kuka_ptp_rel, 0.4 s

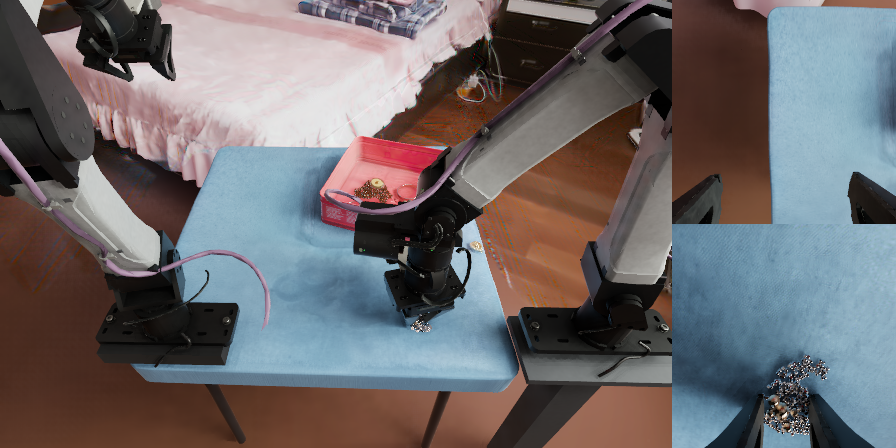R joints 80 97 44 -36 0 66, 39 -65 13, -1 0 -100, 26 -97 -1, 23. L joints 12 73 88 -77 6 11, 275 353 310, 46 0 -89, 0 -100 0, 63. Camera -322 33 562, 72 5 -69, 4 -100 -3

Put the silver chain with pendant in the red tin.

R: PTP_REL {A1 -0.51, A2 -6.50, A3 6.38, A4 -16.91, A5 0.19, A6 -0.37}
R: GRIP(0.0)
L: GRIP(63.6)
